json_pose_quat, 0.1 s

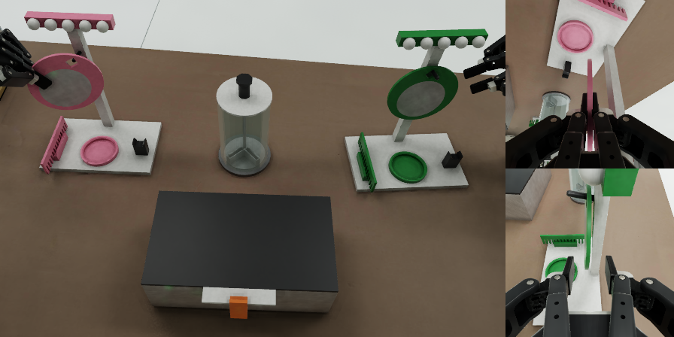R 675 -360 192, -9 86 -51, 99 12 1, 37. L 586 422 199, 21 -45 -87, 91 42 1, 6. Camera 36 4 733, 59 4 -81, 9 -100 1
{"right": {"position": [0.675, -0.360, 0.192], "rotation": [0.367, -0.575, -0.651, -0.334], "gripper": 0.037}, "left": {"position": [0.586, 0.422, 0.199], "rotation": [0.217, 0.523, 0.813, -0.136], "gripper": 0.006}}

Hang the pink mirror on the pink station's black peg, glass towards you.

{"right": {"position": [0.671, -0.372, 0.192], "rotation": [0.366, -0.578, -0.658, -0.314], "gripper": 0.036}, "left": {"position": [0.596, 0.423, 0.194], "rotation": [0.214, 0.524, 0.813, -0.139], "gripper": 0.000}}
